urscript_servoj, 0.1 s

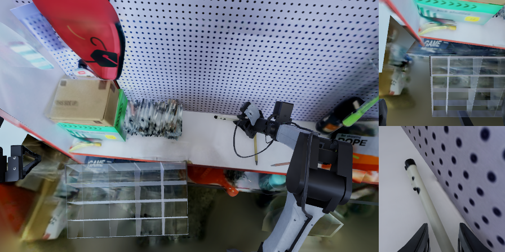R joints -18 129 78 -3 -49 -56, 508 -257 15, 59 61 -53, 77 -63 13, 28. L joints 34 84 103 -87 15 31, 266 358 297, 45 -1 -89, 0 -100 1, 98. Camera 108 -30 706, 48 -2 -88, -5 -100 0
servoj([-0.3089, 2.2592, 1.3596, -0.0556, -0.8617, -0.9749]) # right
rq_move(182) # right
servoj([0.6005, 1.4628, 1.8040, -1.5249, 0.2665, 0.5425]) # left
rq_move(0) # left

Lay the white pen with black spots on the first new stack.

servoj([-0.3118, 2.2720, 1.3794, -0.1147, -0.8730, -0.9687]) # right
rq_move(185) # right
